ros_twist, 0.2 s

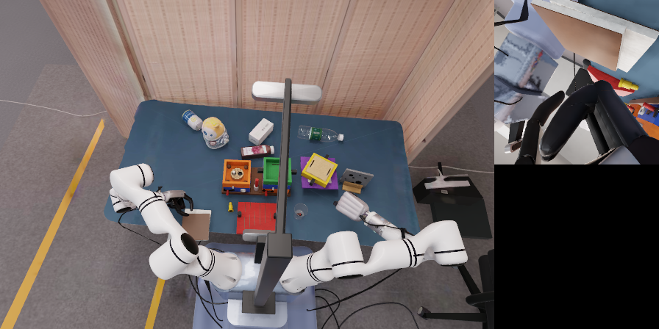R 289 -350 156, 27 -5 -96, 47 88 8, 29, tips -17 92 122, -33 117 147, -32 73 91, -46 74 76, -62 80 65. L 264 287 89, -44 -82 -36, 84 -23 -49, 30, tips 17 90 119, 41 117 147, 35 74 84, 48 75 70, 64 78 60. Camera -183 38 1301, 49 1 -87, 4 -100 1

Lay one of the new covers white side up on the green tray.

right_twist: {linear: {x: 0.000, y: 0.000, z: 0.000}, angular: {x: 0.00, y: 0.00, z: 0.00}}
right_gripper: {position: 0.036}
right_thumb: {thumb_x: 0.000, thumb_y: 0.000, thumb_z: 0.000}
right_index: {index_x: 0.000, index_y: 0.000, index_z: 0.000}
right_middle: {middle_x: 0.000, middle_y: 0.000, middle_z: 0.000}
right_ring: {ring_x: 0.000, ring_y: 0.000, ring_z: 0.000}
right_little: {little_x: 0.000, little_y: 0.000, little_z: 0.000}
left_twist: {linear: {x: -0.136, y: -0.007, z: 0.007}, angular: {x: -0.47, y: 0.67, z: 1.10}}
left_gripper: {position: 0.027}
left_thumb: {thumb_x: 0.000, thumb_y: 0.000, thumb_z: 0.000}
left_index: {index_x: 0.000, index_y: 0.000, index_z: 0.000}
left_middle: {middle_x: 0.000, middle_y: 0.000, middle_z: 0.000}
left_ring: {ring_x: 0.000, ring_y: 0.000, ring_z: 0.000}
left_little: {little_x: 0.000, little_y: 0.000, little_z: 0.000}
